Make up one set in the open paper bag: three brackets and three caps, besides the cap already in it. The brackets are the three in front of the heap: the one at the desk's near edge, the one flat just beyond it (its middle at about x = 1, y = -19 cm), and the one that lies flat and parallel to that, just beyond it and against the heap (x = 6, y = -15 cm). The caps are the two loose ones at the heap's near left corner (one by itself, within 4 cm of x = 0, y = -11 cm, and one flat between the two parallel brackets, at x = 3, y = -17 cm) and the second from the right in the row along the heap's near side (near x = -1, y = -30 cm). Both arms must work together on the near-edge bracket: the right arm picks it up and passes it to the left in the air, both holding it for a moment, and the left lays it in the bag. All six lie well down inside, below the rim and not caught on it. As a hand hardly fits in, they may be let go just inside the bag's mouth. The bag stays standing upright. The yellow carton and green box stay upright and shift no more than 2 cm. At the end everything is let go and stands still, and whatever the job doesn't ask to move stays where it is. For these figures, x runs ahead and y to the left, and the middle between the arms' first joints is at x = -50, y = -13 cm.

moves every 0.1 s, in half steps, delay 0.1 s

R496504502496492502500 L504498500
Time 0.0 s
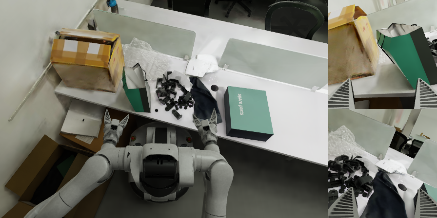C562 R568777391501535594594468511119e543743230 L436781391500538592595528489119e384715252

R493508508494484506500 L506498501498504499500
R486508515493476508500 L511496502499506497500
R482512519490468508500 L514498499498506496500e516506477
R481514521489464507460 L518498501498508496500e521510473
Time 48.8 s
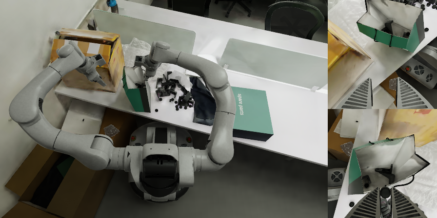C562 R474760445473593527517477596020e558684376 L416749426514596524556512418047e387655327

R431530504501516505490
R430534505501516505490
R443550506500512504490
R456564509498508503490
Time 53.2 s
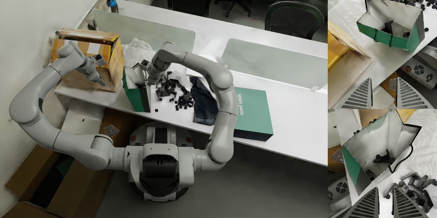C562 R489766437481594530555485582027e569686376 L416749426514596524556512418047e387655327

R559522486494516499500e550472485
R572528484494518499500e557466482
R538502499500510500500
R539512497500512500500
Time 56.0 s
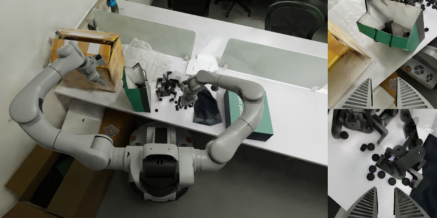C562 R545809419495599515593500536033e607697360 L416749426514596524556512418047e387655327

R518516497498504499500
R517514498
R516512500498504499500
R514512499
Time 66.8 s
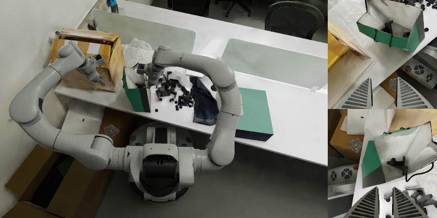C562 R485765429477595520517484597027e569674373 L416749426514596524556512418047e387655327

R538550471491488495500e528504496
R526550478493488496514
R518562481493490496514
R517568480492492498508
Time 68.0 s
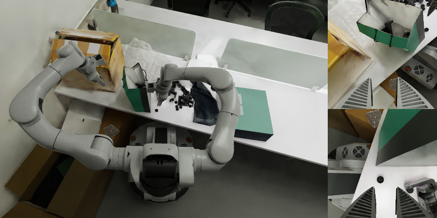C562 R498803420484599504498496600040e574690376 L416749426514596524556512418047e387655327

R504534493497496498500
R505534491497496498500
R500528493497496498500
R500522493
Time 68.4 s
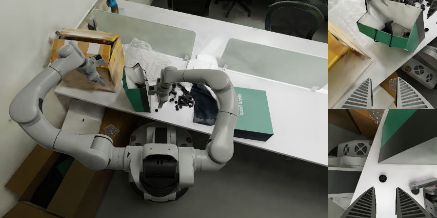C562 R500809419486599502496498600040e574693376 L416749426514596524556512418047e387655327

R499518495497496501500
R499514497
R499512497
R500512496
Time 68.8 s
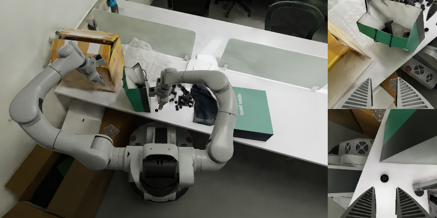C562 R500812419486599500494499600040e573695377 L416749426514596524556512418047e387655327

R501512498498498499500
R501512498
R497508498e500514500
R497504498e502512501
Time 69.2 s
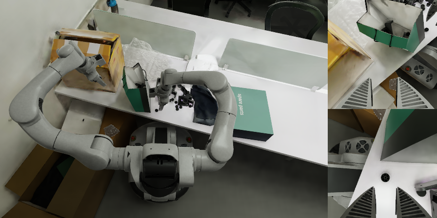C562 R501814419486599500493499600040e573696377 L416749426514596524556512418047e387655327

R498500496
hold
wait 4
R489516498
R480530498
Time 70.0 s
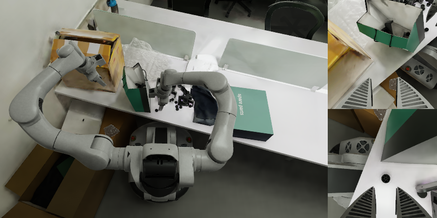C562 R500815418486599499493500600040e572698377 L416749426514596524556512418047e387655327

R482528499
R486524501
R487522502
R488518500
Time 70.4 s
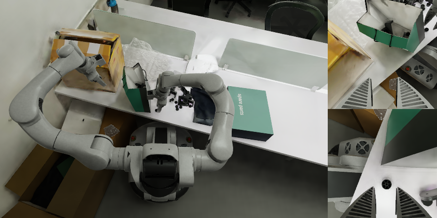C562 R497820418487599499493500600040e570702377 L416749426514596524556512418047e387655327

R490514501
R491512504
R492512502
R492512502
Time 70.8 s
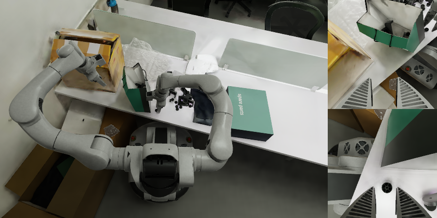C562 R496823418487599499494500600040e568704377 L416749426514596524556512418047e387655327

R492512502
R492512502
R494510503
R496504502499498502460
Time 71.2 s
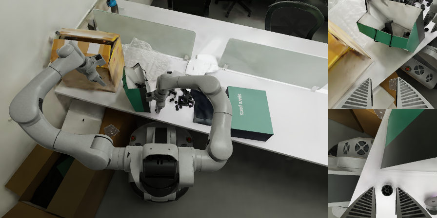C562 R496824418487599499494500600040e568705377 L416749426514596524556512418047e387655327

R496502502499500502460
R497502501500500500481
R498502499500500500481
R498502499500500500481
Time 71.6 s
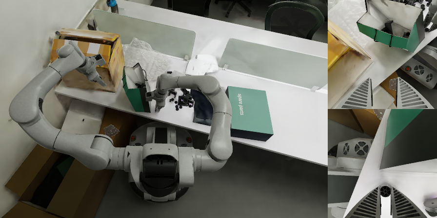C562 R495825418486599499493500600020e568705377 L416749426514596524556512418047e387655327

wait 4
R506472501
R512444500
R511408504502502501490
R506386510505506503490
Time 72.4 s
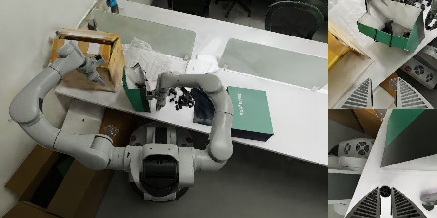C562 R496816418486599499493500600020e570700377 L416749426514596524556512418047e387655327

R497380517507510504490e529450494
R490382522509510505490e523460493
R487390522510512506490
R478390522509514508490
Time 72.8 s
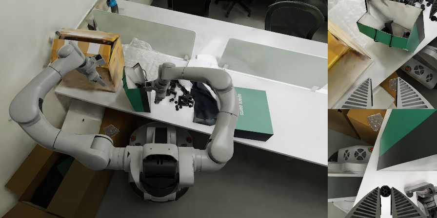C562 R494793421482598506500494600020e573690376 L416749426514596524556512418047e387655327

R469390526511516509490
R463392532512518507490
R452408539512518507490
R438420547514518508490
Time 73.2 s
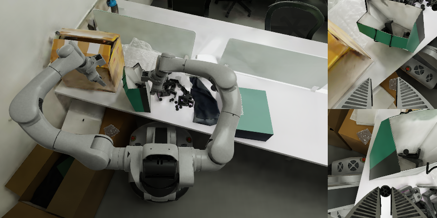C562 R485772428477596516513487598020e570684376 L416749426514596524556512418047e387655327

R435450543512514507490
R440476539508510507490
R440490535506510506490e443492499
R461494519502506504490e461480496
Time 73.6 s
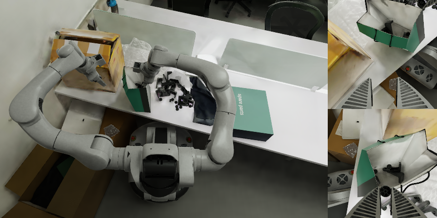C562 R474766437475594525523481595020e560683376 L416749426514596524556512418047e387655327

R457494526505504503490
R444500537506508506490
R434510538506508506490
R454508519
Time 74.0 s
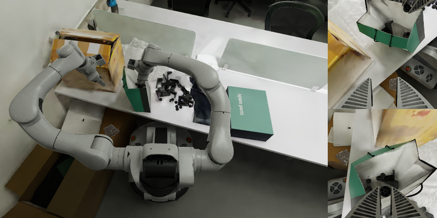C562 R465766444474592530528478593020e551684376 L416749426514596524556512418047e387655327

R466526519502502504490
R468544530e464526498
R469554533502502501490e458534496
R471530518
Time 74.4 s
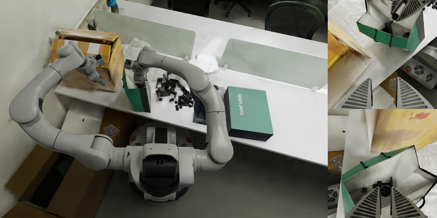C562 R459773450473591532531477592020e544689376 L416749426514596524556512418047e387655327

R482530511
R491534511
R492534509
R493526508
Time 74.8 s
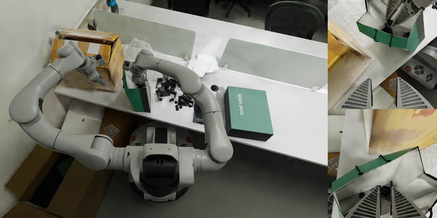C562 R457779452473591532531477592020e540694375 L416749426514596524556512418047e387655327

R494520506
R494516506
R495514504
R495512504
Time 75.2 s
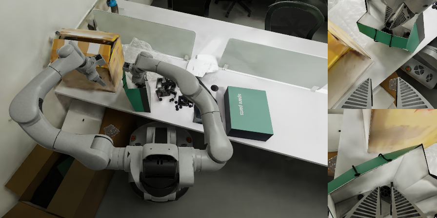C562 R456783453473591532531477592020e538696375 L416749426514596524556512418047e387655327

R497510505
R497510505
R498510503
R496506502
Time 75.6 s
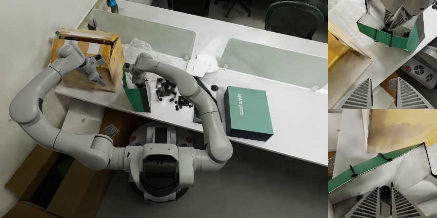C562 R456785454473591532531477592020e537698375 L416749426514596524556512418047e387655327

R497502501502500501514
R497500501502500501510
R497500498499500502508
R497498498
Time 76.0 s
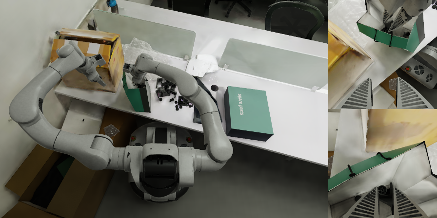C562 R456786454473591533531476592028e537699375 L416749426514596524556512418047e387655327

R497498498
R497498498
hold
hold
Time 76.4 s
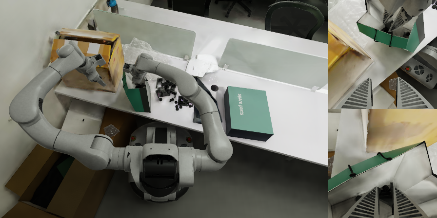C562 R456786454473591532531477592028e538697375 L416749426514596524556512418047e387655327

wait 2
R502472489
R507444481
R520414474
R527398469
R541394469
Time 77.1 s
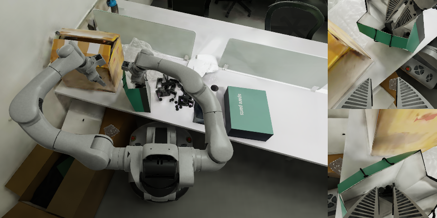C562 R456771447471591531530478593028e544689375 L416749426514596524556512418047e387655327

R554398467
R566404467
R574406464
R551444484
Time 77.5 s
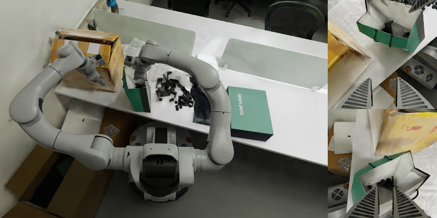C562 R467752439471591531530478593028e553678375 L416749426514596524556512418047e387655327

R523480500
R509500501
R507502500
R507502500
R507502500
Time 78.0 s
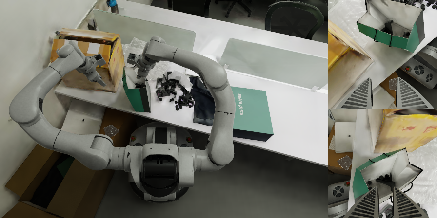C562 R469749439472590532531477592028e557674374 L416749426514596524556512418047e387655327

R504500500
hold
hold
hold
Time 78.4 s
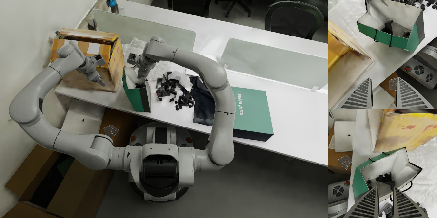C562 R469749439472591532531477592028e557674374 L416749426514596524556512418047e387655327

hold
hold
hold
hold
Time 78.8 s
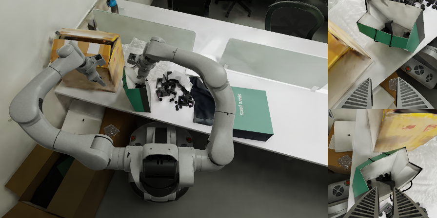C562 R469749439472591532531477592028e557674374 L416749426514596524556512418047e387655327

hold
hold
hold
hold
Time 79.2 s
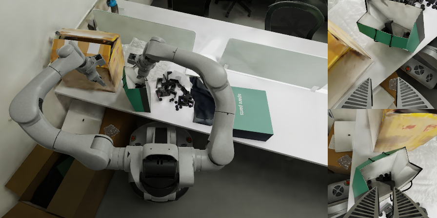C562 R469749439472591532531477592028e557674374 L416749426514596524556512418047e387655327

hold
hold
hold
hold
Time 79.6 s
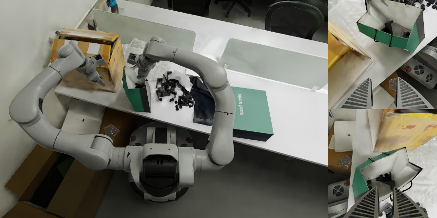C562 R469749439472591532531477592028e557674374 L416749426514596524556512418047e387655327

done
